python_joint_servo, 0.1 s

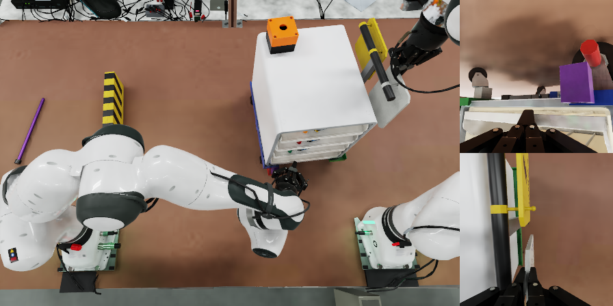R joints 44 -32 -23 -125 -11 92 20, 372 -437 419, -3 -2 -100, 10 -100 1, 6. L joints -74 46 -19 -98 104 115 43, 206 -205 109, 85 -37 -38, 40 92 0, 0. Camera -98 20 1039, 36 0 -93, -1 -100 -1
right.servo_j([0.761, -0.555, -0.399, -2.183, -0.200, 1.611, 0.345])
right.gripper.move(0.006)
left.servo_j([-1.295, 0.796, -0.325, -1.711, 1.823, 1.999, 0.757])
left.gripper.move(0.000)

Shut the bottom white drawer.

right.servo_j([0.761, -0.553, -0.401, -2.185, -0.198, 1.620, 0.346])
right.gripper.move(0.000)
left.servo_j([-1.296, 0.799, -0.323, -1.705, 1.821, 1.991, 0.760])
